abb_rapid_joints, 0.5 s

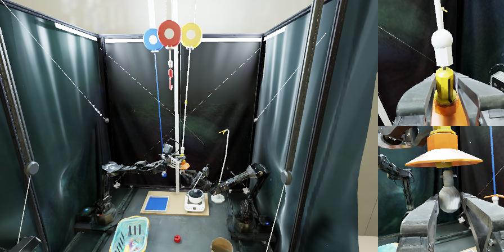R joints 3 -22 52 24 -61 -20, 43 -70 406, 28 86 43, 95 -30 -2, 29. L joints -18 12 -27 84 67 -74, 41 -63 517, 75 -66 2, -66 -75 -2, 20. Camera -999 -168 1026, 96 6 -28, 6 -100 1
T_ROB_R: MoveAbsJ [3.4,-21.6,52.0,23.5,-61.1,-20.3], vmax, fine, tool0;
T_ROB_R: g_MoveTo 28.6;
T_ROB_L: MoveAbsJ [-17.9,11.6,-27.1,84.4,66.6,-73.7], vmax, fine, tool0;
T_ROB_L: g_MoveTo 19.9;

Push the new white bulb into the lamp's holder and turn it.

T_ROB_R: MoveAbsJ [4.8,-23.0,50.5,25.5,-59.0,-22.0], vmax, fine, tool0;
T_ROB_R: g_MoveTo 0.0;
T_ROB_L: g_MoveTo 0.0;
